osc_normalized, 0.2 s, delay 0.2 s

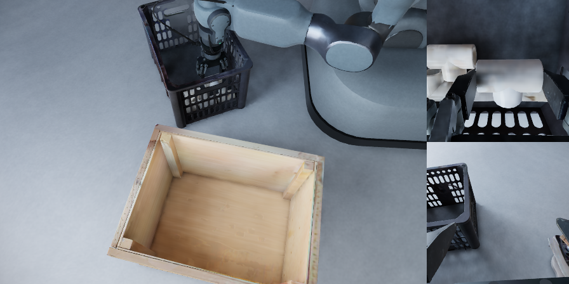R 302 -332 398, 79 21 -57, 27 -96 2, 101. L 366 66 77, 3 -4 -100, -92 -40 -1, 60. Camera 306 713 862, 5 -45 -89, -100 -6 -2

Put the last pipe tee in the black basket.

[0.000, 0.000, 0.000, 0.000, 0.000, 0.000, -1.00, 0.037, -0.021, -0.068, -0.093, -0.031, 0.007, 0.02]
